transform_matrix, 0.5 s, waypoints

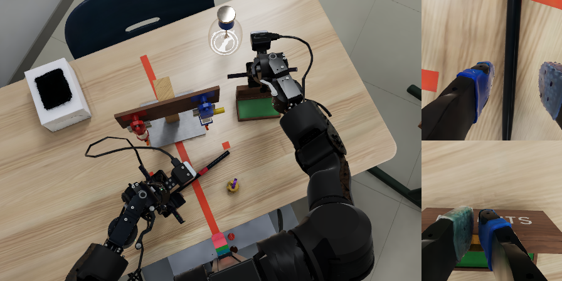R 410 -255 89, 27 -9 -96, -28 -96 1, 2. L 225 54 55, 9 -33 -94, -97 -26 0, 29. Camera 76 21 1105, 21 -9 -97, -39 -92 0
right matrix: 0.920 -0.279 0.275 0.410 -0.265 -0.960 -0.087 -0.255 0.288 0.007 -0.958 0.089; gripper: 0.002
left matrix: 0.244 -0.965 0.093 0.225 -0.907 -0.261 -0.330 0.054 0.342 -0.004 -0.940 0.055; gripper: 0.029

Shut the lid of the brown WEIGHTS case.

right matrix: 0.843 -0.286 0.455 0.360 -0.250 -0.958 -0.138 -0.242 0.476 0.003 -0.880 0.088
left matrix: 0.242 -0.966 0.093 0.225 -0.908 -0.259 -0.329 0.054 0.342 -0.005 -0.940 0.055; gripper: 0.030
